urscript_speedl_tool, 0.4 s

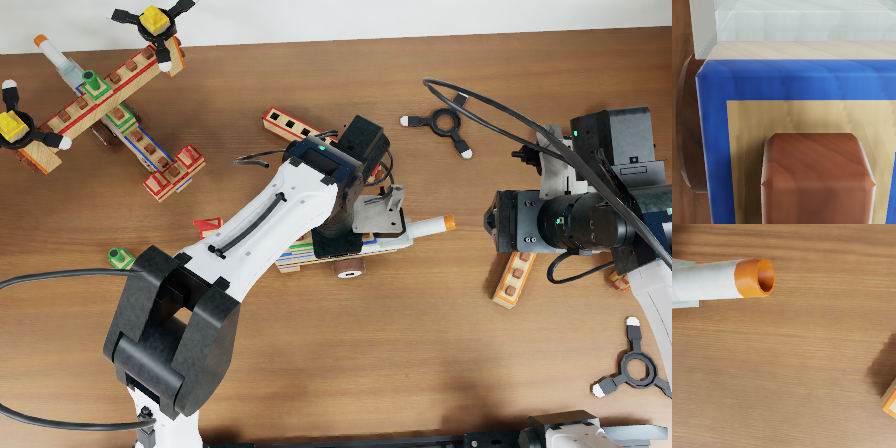R 219 636 249, -22 91 34, 97 21 6, 75. L -3 793 284, 5 100 5, 14 4 -99, 32. Camera 893, -1 93 36, 100 1 0

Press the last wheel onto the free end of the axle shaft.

speedl(in_tool([0.000, 0.000, 0.000, 0.00, 0.00, 0.00]), a=5) # right
rq_move(52) # right
speedl(in_tool([0.005, -0.005, -0.002, 0.02, 0.02, 0.01]), a=5) # left
rq_move(255) # left
